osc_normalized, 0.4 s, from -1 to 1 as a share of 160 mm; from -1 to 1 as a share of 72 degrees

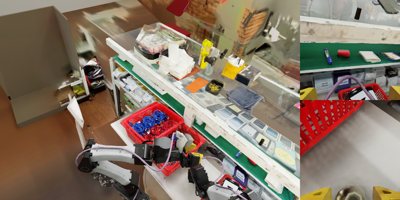R 287 82 58, 65 41 -64, 54 -84 1, 34. L 212 82 342, 77 -63 -12, -59 -76 27, 60. Camera -323 -65 1126, 58 44 -68, 60 -80 0

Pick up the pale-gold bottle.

[0.001, 0.001, 0.004, 0.000, 0.000, 0.000, 1.00, 0.000, 0.000, 0.000, 0.000, 0.000, 0.000, -0.27]
